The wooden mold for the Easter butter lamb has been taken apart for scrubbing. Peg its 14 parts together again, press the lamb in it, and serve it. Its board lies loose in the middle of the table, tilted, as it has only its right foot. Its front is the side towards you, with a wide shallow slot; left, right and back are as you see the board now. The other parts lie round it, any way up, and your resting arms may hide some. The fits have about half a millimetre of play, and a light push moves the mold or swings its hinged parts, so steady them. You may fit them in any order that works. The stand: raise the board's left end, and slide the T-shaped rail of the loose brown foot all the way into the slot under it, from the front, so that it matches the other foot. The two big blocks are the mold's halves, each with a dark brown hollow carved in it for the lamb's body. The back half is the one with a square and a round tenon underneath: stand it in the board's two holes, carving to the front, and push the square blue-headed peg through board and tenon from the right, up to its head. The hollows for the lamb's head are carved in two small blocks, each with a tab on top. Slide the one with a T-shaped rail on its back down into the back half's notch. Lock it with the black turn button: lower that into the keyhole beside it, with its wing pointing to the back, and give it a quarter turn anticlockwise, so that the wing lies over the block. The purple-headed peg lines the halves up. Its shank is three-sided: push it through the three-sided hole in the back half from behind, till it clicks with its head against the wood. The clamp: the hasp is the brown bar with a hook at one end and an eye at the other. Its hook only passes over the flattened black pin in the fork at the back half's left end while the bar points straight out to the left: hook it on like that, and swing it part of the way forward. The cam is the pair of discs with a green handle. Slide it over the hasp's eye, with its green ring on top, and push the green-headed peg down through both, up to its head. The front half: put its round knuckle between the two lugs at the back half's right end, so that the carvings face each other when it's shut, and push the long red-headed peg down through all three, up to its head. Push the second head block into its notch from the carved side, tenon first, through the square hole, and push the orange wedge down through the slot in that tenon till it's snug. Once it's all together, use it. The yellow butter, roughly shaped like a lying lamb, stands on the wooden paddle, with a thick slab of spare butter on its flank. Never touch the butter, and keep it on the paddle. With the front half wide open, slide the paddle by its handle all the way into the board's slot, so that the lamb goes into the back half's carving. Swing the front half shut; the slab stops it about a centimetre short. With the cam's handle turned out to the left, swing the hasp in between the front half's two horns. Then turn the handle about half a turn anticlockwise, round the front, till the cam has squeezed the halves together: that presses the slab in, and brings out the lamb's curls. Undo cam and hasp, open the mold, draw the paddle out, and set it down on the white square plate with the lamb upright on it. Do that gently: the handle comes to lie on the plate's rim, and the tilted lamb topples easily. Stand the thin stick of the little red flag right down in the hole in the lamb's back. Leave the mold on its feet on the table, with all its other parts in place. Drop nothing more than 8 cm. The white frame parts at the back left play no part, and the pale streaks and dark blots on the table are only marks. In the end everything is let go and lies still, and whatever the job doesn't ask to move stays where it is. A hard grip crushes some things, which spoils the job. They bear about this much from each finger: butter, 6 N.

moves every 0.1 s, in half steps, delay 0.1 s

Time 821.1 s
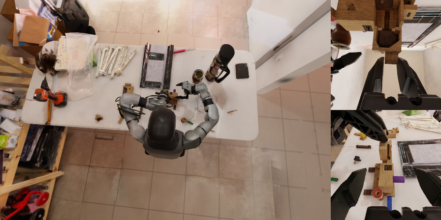C578 R516722332412547508512505599081e565691284 L498718334510565575401499514020e448676303

L500502497502498496490
L499506493504498492490
L498508491502500493490
L499506493
L497504497
L497504497
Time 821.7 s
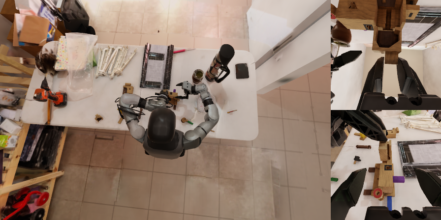C578 R516722332412547508512505599081e565691284 L498718334512563577401503513020e447678303

L497504497
L499504496
L497504497
L499504498
hold
hold
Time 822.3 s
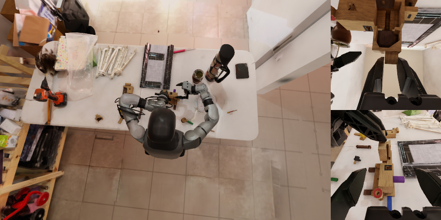C578 R516722332412547508512505599081e565691284 L498719334512563577401503513020e447678303

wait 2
L502502499
hold
L502504499
L500506500
L500506500
L500506500e508488501
L500506500e510486502
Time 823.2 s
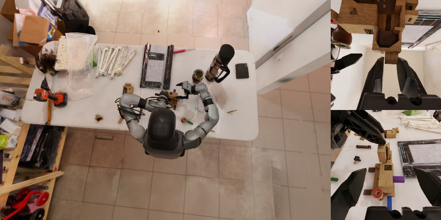C578 R516722332412547508512505599081e565691284 L498720333512563576401503513020e447678303

L497508500
L497512500
L501512502
L501514502
L501516502
